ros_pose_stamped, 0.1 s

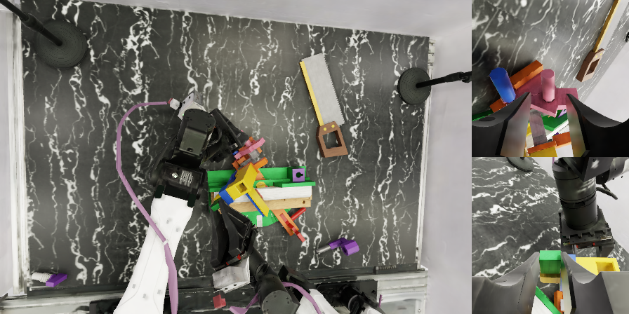R 311 115 165, 77 64 1, 55 -67 49, 22. L 462 60 77, 39 -58 -71, 45 -56 70, 37. Camera 458 179 723, -6 -18 -98, 2 -98 18
right_pose: {position: {x: 0.3114, y: 0.1148, z: 0.1649}, orientation: {x: -0.581, y: -0.398, z: -0.707, w: 0.064}}
right_gripper: {position: 0.0215}
left_pose: {position: {x: 0.4617, y: 0.0601, z: 0.0773}, orientation: {x: 0.877, y: 0.296, z: 0.100, w: 0.365}}
left_gripper: {position: 0.0369}

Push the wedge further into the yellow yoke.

right_pose: {position: {x: 0.3137, y: 0.1130, z: 0.1652}, orientation: {x: -0.583, y: -0.396, z: -0.707, w: 0.062}}
right_gripper: {position: 0.0144}
left_pose: {position: {x: 0.4599, y: 0.0727, z: 0.0922}, orientation: {x: 0.875, y: 0.298, z: 0.109, w: 0.366}}
left_gripper: {position: 0.0380}
